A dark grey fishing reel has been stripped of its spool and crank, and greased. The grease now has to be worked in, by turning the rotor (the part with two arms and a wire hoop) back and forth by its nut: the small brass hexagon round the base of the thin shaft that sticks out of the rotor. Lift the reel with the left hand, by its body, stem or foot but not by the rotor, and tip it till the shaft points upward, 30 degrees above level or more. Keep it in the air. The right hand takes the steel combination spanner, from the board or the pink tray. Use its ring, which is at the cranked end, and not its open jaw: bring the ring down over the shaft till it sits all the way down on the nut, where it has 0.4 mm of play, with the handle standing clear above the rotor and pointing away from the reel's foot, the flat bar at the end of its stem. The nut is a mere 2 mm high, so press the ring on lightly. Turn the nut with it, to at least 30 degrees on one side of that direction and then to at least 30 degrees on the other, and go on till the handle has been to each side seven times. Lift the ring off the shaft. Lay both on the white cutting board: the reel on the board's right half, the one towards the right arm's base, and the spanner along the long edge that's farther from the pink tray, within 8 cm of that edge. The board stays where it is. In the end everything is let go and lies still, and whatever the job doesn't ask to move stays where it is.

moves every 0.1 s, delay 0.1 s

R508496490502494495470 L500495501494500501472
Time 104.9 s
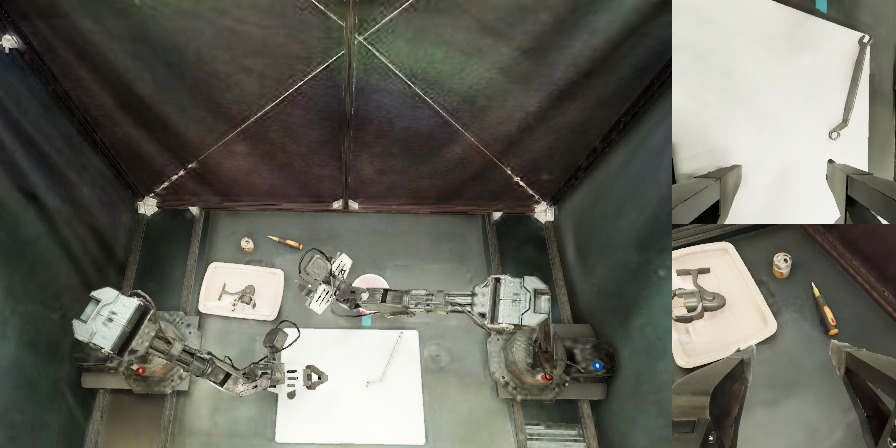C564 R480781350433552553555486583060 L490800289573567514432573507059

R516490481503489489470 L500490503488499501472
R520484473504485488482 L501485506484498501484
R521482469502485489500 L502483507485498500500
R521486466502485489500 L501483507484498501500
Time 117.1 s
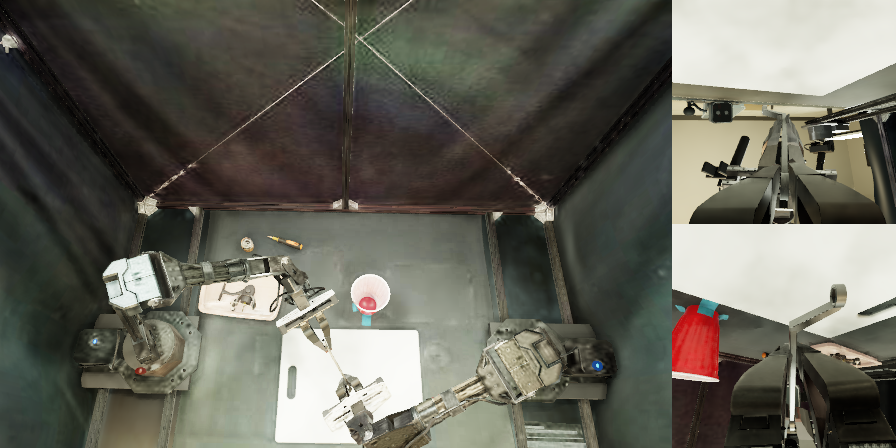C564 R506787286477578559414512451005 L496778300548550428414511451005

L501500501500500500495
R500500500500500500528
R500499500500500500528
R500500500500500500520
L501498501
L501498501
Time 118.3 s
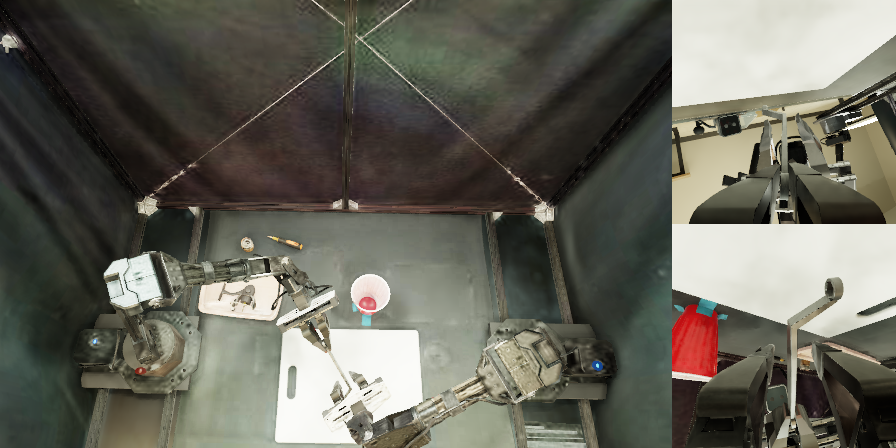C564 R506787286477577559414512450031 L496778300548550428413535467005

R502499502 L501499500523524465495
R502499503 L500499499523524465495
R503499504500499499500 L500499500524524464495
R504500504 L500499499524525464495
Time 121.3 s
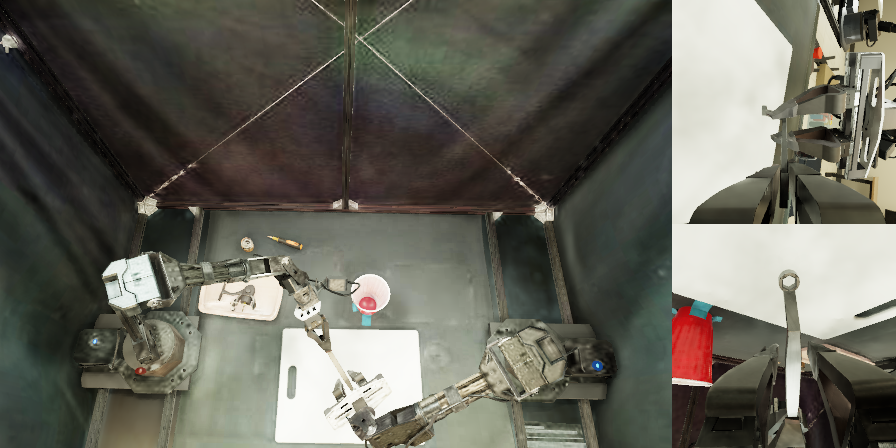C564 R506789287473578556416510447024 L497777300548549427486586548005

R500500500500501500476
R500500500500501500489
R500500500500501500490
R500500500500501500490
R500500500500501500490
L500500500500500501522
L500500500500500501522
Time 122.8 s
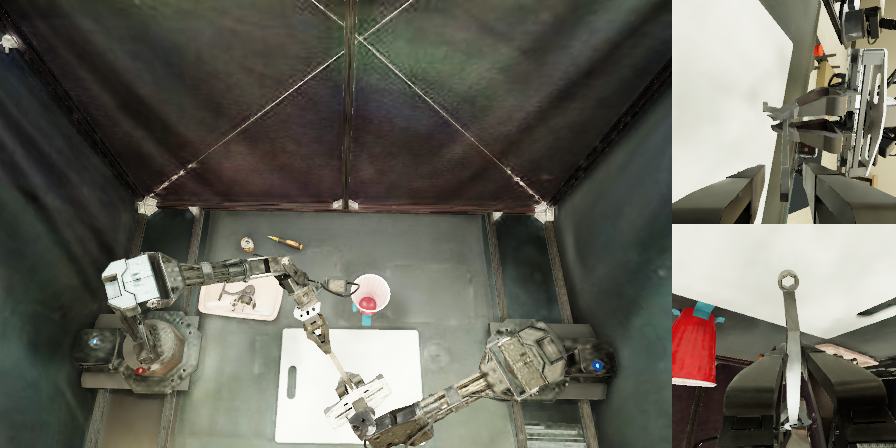C564 R506788287474578557415509449010 L496776300547549426485586548026

L484481532
L479483530507503500500
L476488525514508501500
L471491522518511502500
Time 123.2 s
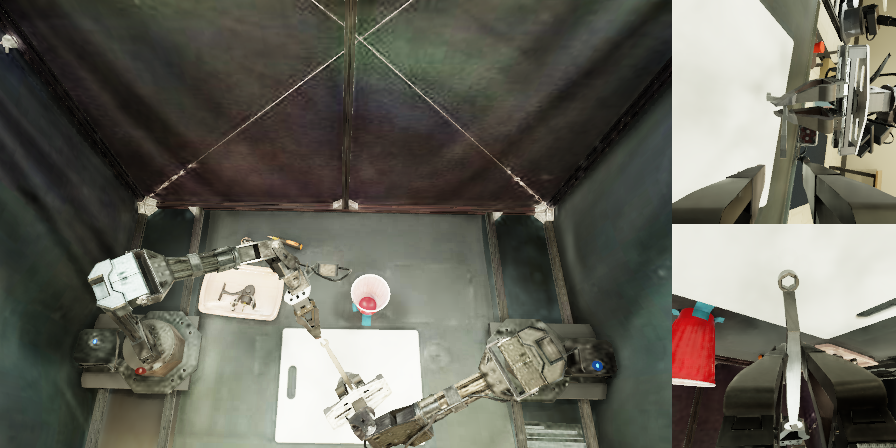C564 R506788287474578557415509448010 L489771308545552427487584552026

L466494521518512503500
L475496518513507502500
L474499519512506502500
L470500520512507502500
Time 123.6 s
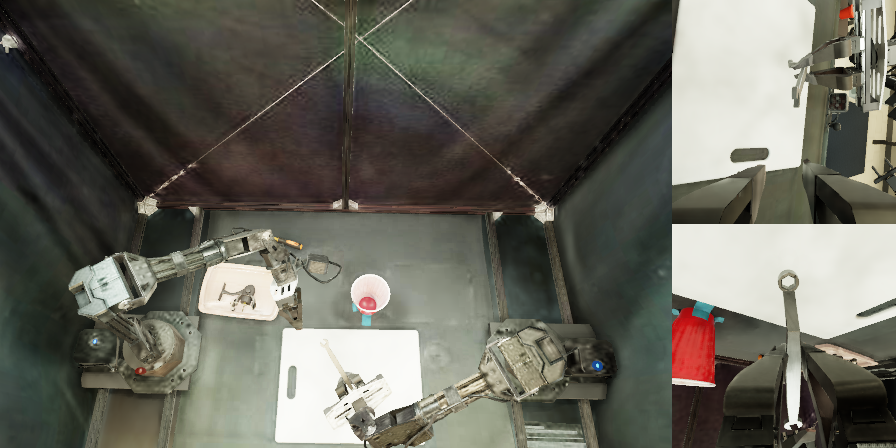C564 R506788287474578557415509448010 L479768313534566433493572569026

L468501520512508502500
L465504521512507502500
L463507521512507503500
L460508522512507503500
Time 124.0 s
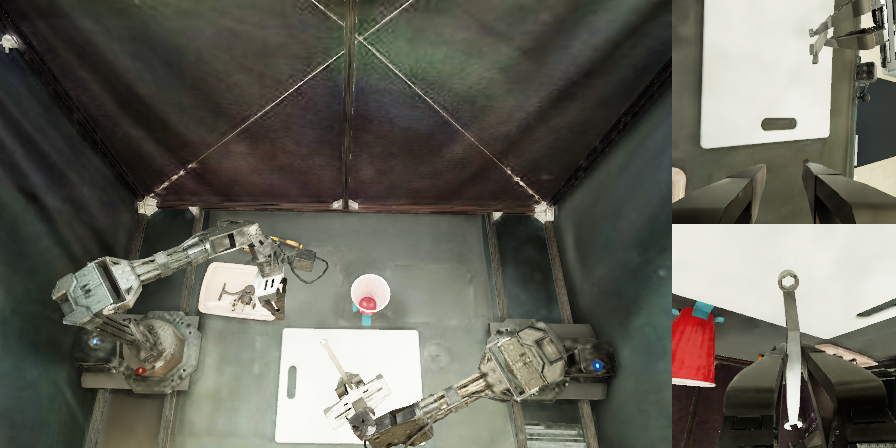C564 R506788287474578557415509448010 L468767319527577441500561579026

L472508516507504503500
L472510516507504503500
L467512517508506503500
L462513521510506503500
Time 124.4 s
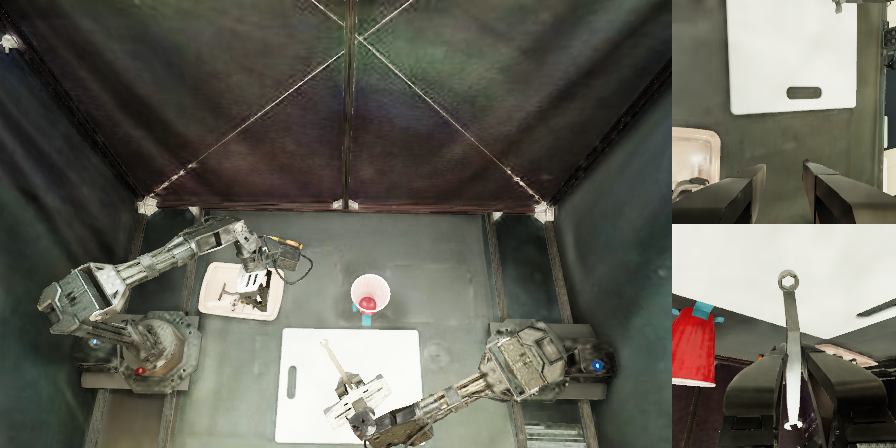C564 R506788287474578557415509448010 L458769324521583449506551586026

L471511516506504503500
L472513516506504503500
L468516518507505503500
L463519521509505504500
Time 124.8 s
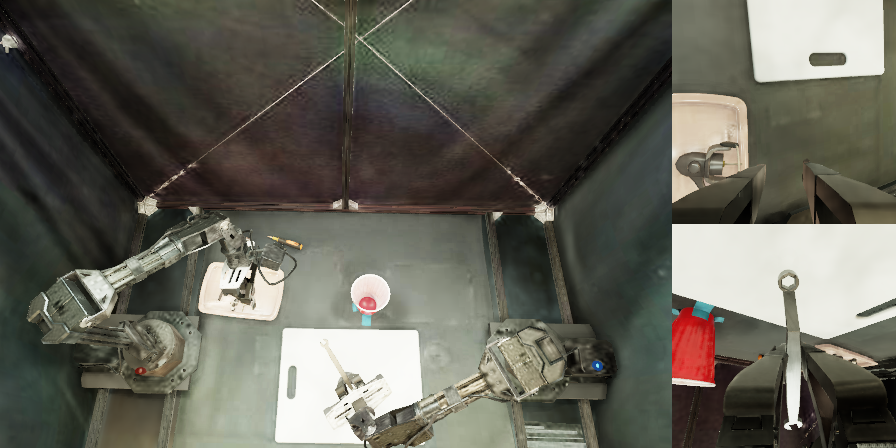C564 R506788287474578557415509448010 L448771330516589457512542590026

L473515516506503503500
L474518516506503503500
L472523518507505503500
L469525520507505503500
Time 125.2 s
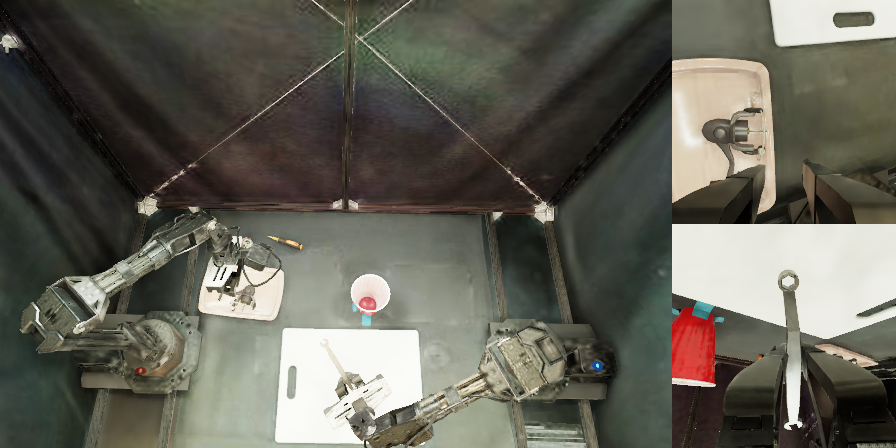C564 R506788287474578557415509448010 L438776336512593465518532593026

L475521516505503503500
L481522512504502503500
L485523510504502503500
L488522509503502502500
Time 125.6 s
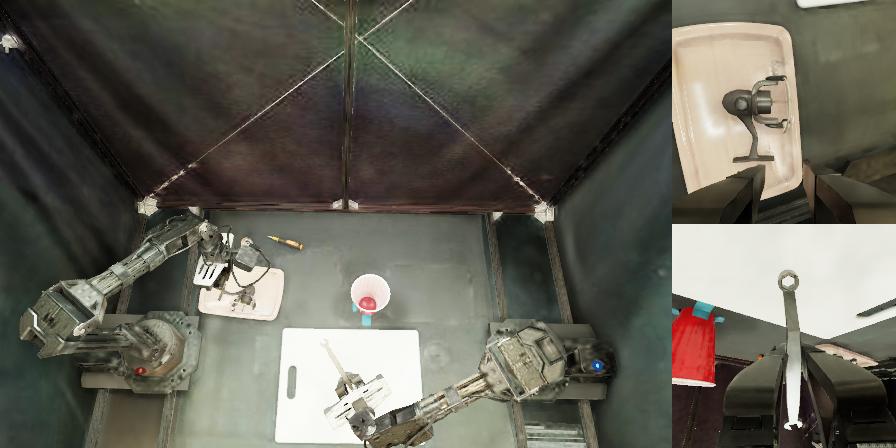C564 R506788287474578557415509448010 L431781341509596473522525594026

L489520508502501502500
L490519506501501502500
L491518505
L492516504500501503500
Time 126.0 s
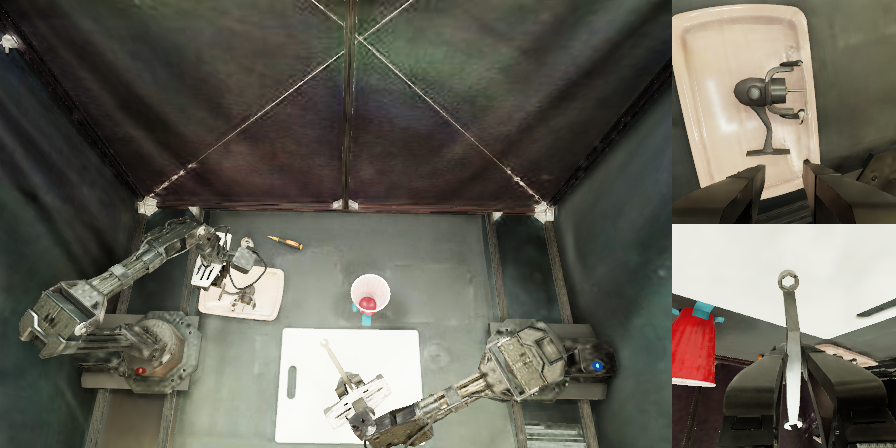C564 R506788287474578557415509448011 L429786344509597478525519595026

L491516503
L491515502499500503500
L491516502499500503500
L493513502
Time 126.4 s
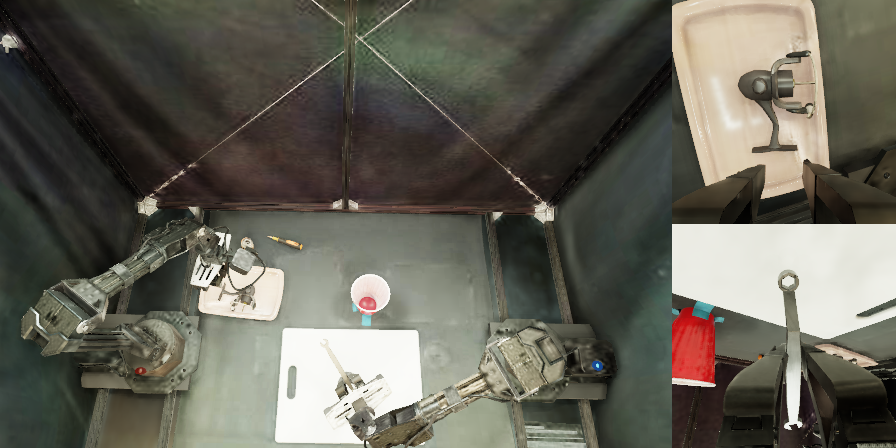C564 R506788287474578557415509448011 L427788345508598480526518595026

L494511500
L495510499
L495509499
L495509499
L495509498
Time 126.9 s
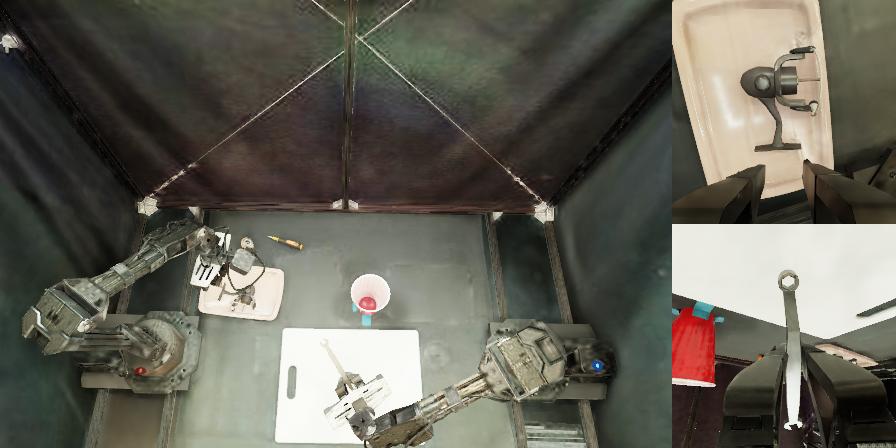C564 R506788287474578557415509448011 L427789346507598480526517595026

L496506499
L497504499
hold
hold
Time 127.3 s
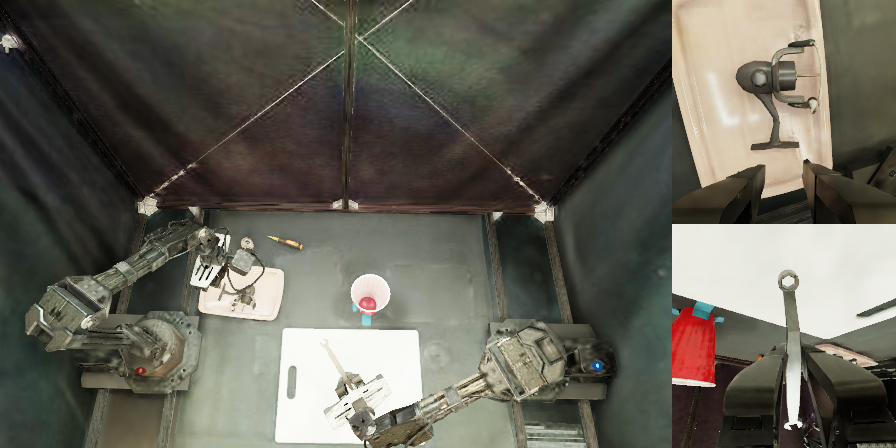C564 R506788287474578557415509448011 L426791346506597479525519595026

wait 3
L501513498
L502526495
L502521495
L503521495
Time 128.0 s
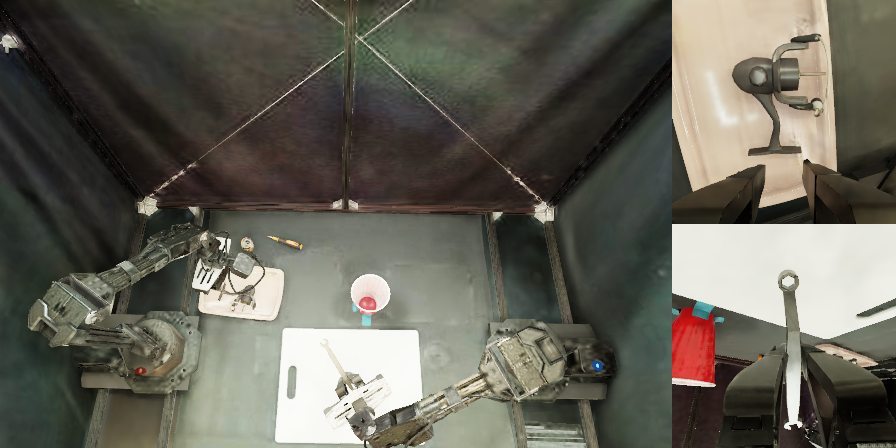C564 R506788287474578557415509448011 L425796345506598479524519595026

L504522494
L504522494
L504514495
L503512495
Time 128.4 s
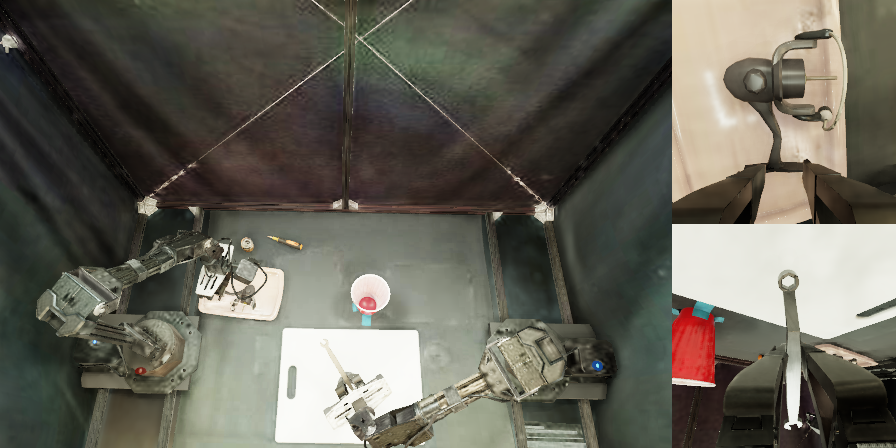C564 R506788287474578557415509448011 L426803344506598479524519595026

L503511495
L503511495
L503507496
L502507497
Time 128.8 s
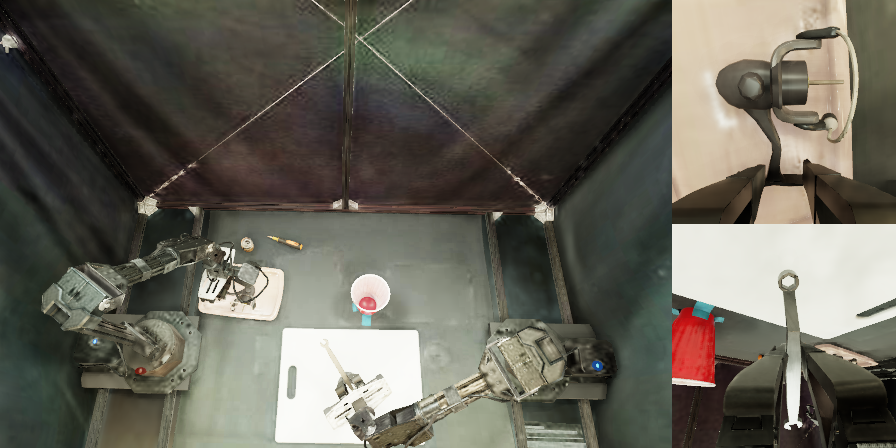C564 R506788287474578557415509448011 L426807343506598479524519595026

L502507496
L502508496
L502508496
L502507496
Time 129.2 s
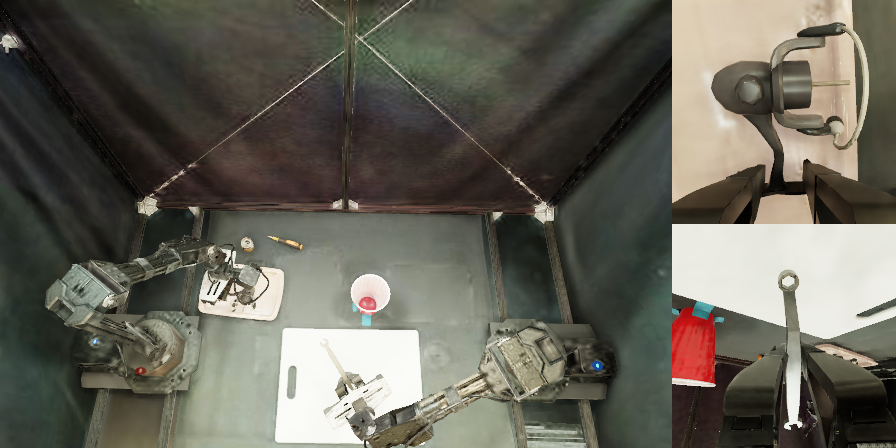C564 R506788287474578557415509448011 L426809343506598479524519595026

L502504496
L502504496
L502503497
L502503497
L502503497
L502503496
L501503496
L501503496
L501503496
L501501496500502500474
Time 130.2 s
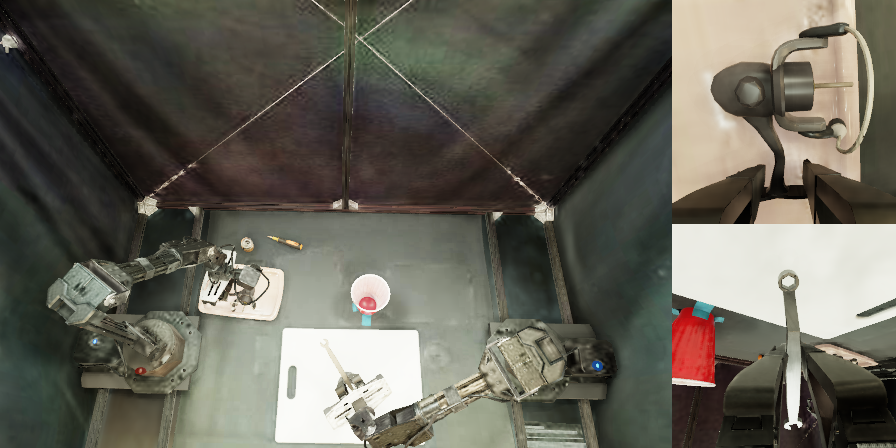C564 R506788287474578557415509448011 L426810343506598479524519595026

L501498497500502500474
R505493501497507501490 L508488489495499499486
R510486501493513503490 L515478483492496497486
R510480501492516504490 L525473479489494496486
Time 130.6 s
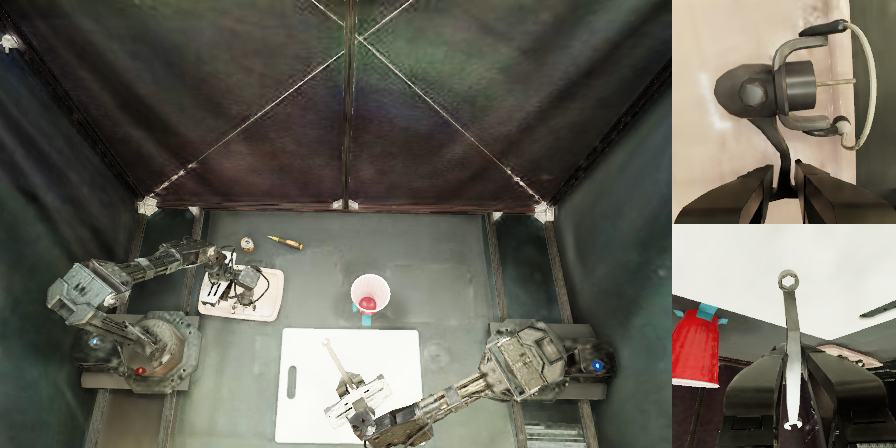C564 R507788287477579557413509452011 L427809340506597475523523595014

R509477502492516505490 L533473479489492495490
R507479502492514505490 L533476480489493495490
R507479502492514505490 L533479478489493494490
R508479501492515505490 L535480476488492494490
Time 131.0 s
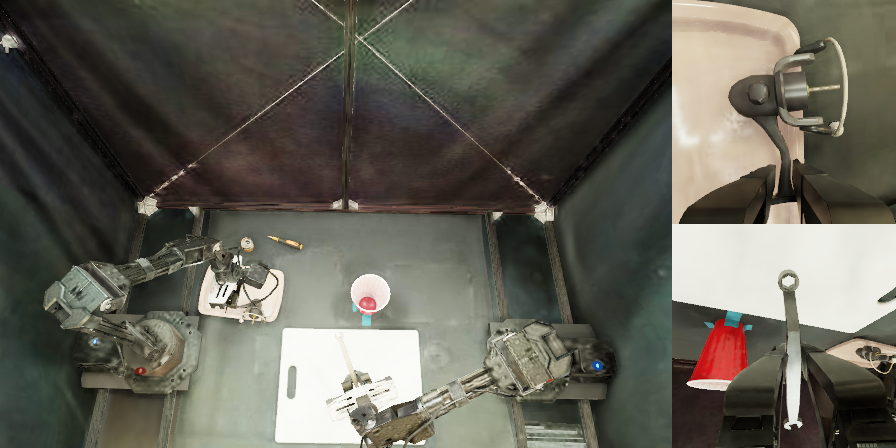C564 R511783287484583554406503467011 L435802333513592463515536592011

R507479502493514505490 L534483477489492494490
R507480501493514505490 L535484476488492495490
R508479502492514505490 L536485475487492495490
R507480502492513504490 L534486476488493495490
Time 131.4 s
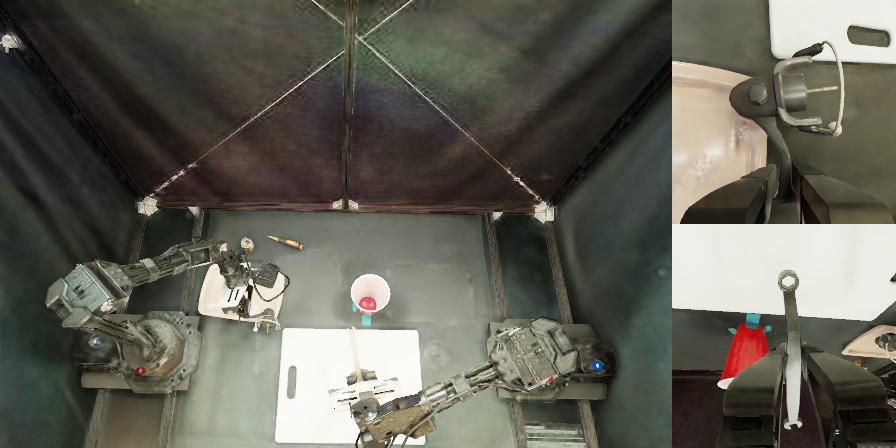C564 R514778288489586550401497483011 L445797325522585452507548587010

R507479501492514505490 L535486475488492495490
R508479500492514505490 L537486474487492494490
R508480501493514505490 L535487475488492494490
R508480501493514504490 L535487476488492494490
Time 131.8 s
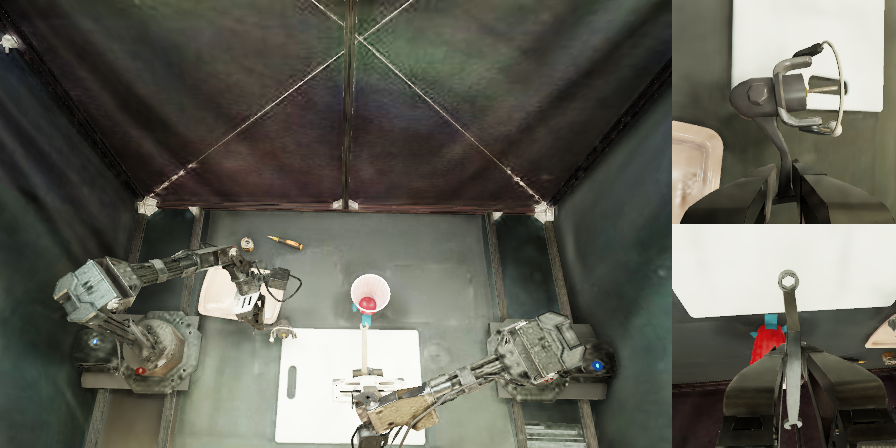C564 R517773288494589545400493500011 L456794316531575442501561579010

R508480501492514505490 L536487474487491495490
R508480501492513505490 L534488474487492495490
R508481501492514505490 L535488474487492494490
R509481501492515505490 L537487473487492494490
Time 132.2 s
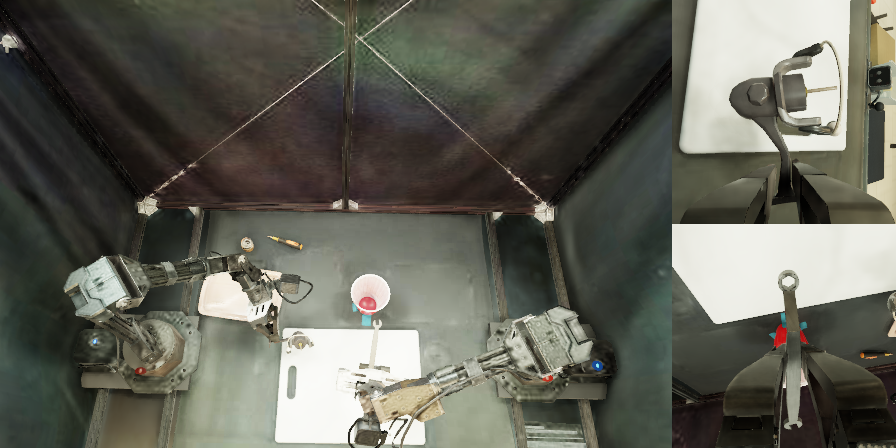C564 R520768288497592539402490516011 L466791308541565435495572569010

R509482501493514504490 L534488474488493494490
R509482501493513504490 L535488473488492494490
R510482501492514505490 L535488472487492494490
R510483501492513505490 L533489474488493494490
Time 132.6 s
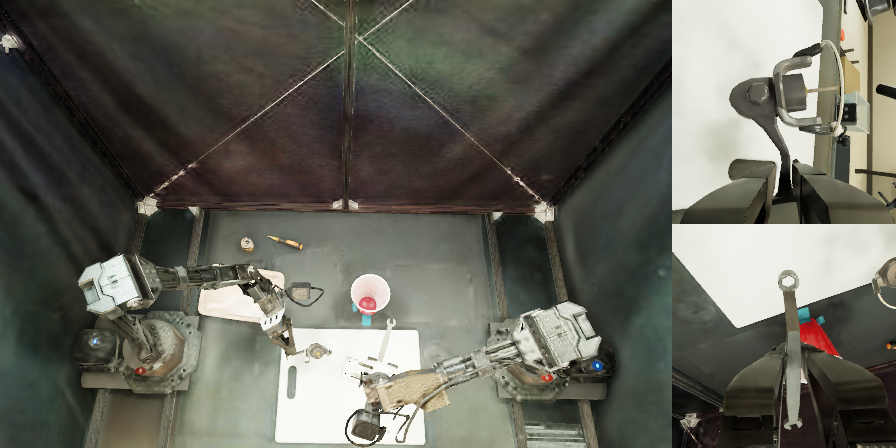C564 R523763289500595533406488533011 L477789300551553432492582557010

R511489501492514504490 L533488473487493494490
R513496501493514503490 L535488473487492494490
R514501501493513503490 L534488474487492494490
R510502501495508502490 L535487472488492493490
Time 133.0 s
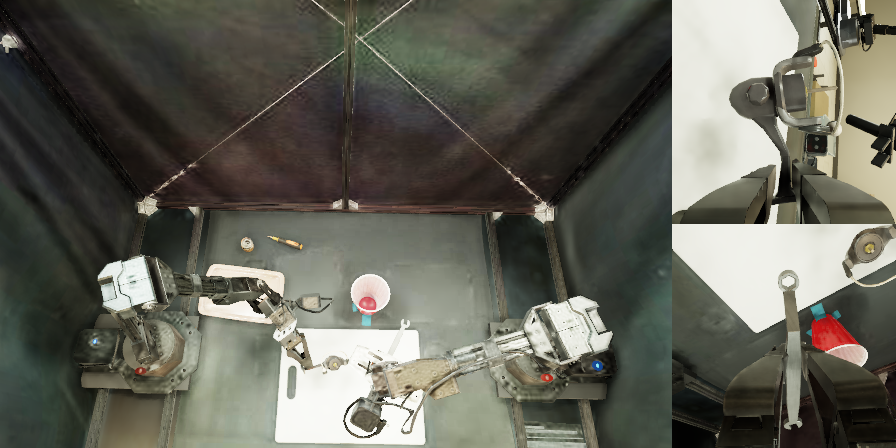C564 R527760289500597525414487549011 L487788292560540430490590542010

R505501500497504501490 L536485472487491493490
R502501500 L534485473488492493490
L534485472487493493490
L535484473487493492490
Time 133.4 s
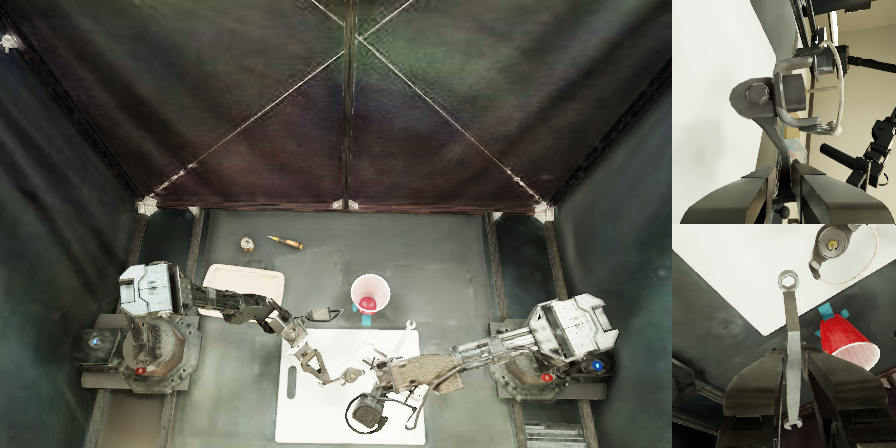C564 R528760289500597523416488553011 L498787283569528433489595528010

L532484474488493492490
L523484481492496493490
L519484484493497494490
L519483486493496493490
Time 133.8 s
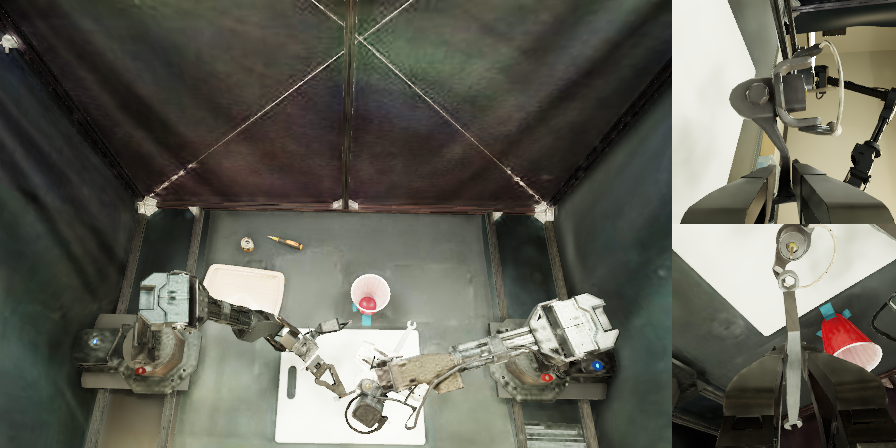C564 R528760289500598522416488553011 L506787277575518436490598516010

L518484485493497494490
L515484484495499494490
L513484486496499494490
L511484489496499494490
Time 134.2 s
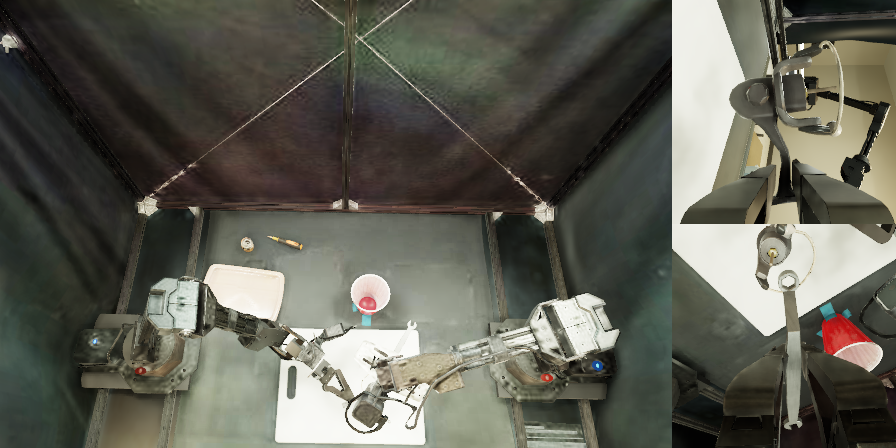C564 R528760289500598522417488554011 L511786274579512439491599509010

L510484489496499494490
L510483489497499494490
L510483489497499494490
L509483490497500494490
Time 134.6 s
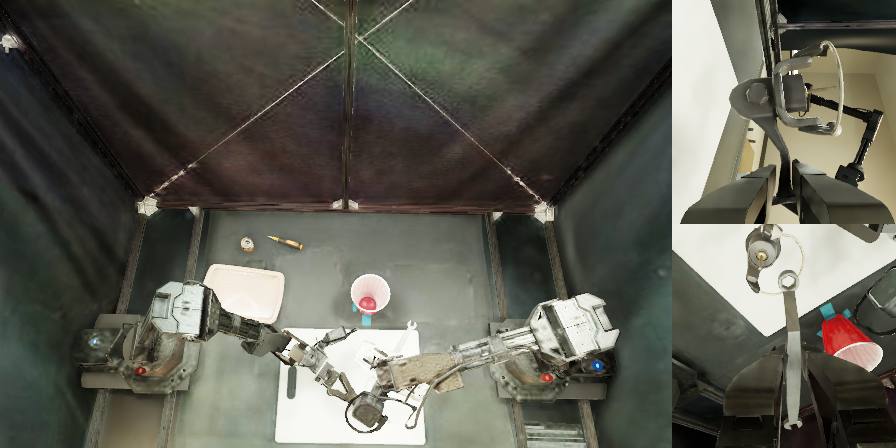C564 R528760289500598522417488554011 L514786272581509442492600505010

L506485491498501495490
L504484493499501495490
L503485493499502495490
L503485494499502495490
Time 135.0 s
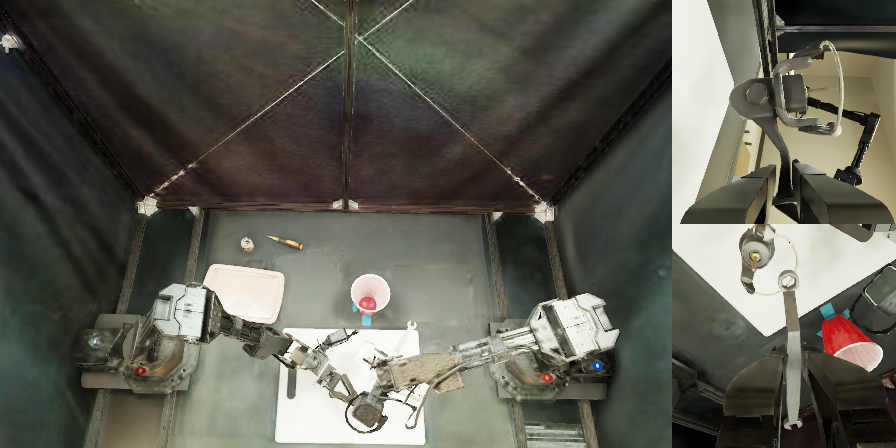C564 R528760289500598522417488554011 L515786271581508442493600504010

L503485494499502495490
L503484494499501495490
L501487495500501496490
L501490496500501497490
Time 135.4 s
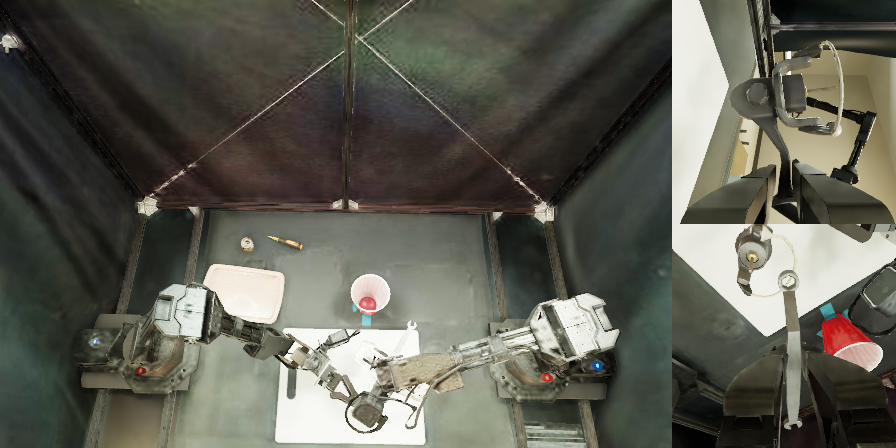C564 R528760289500598522417488554011 L515784271581506442494600503010

L501490499
L501492500
L501494500
hold
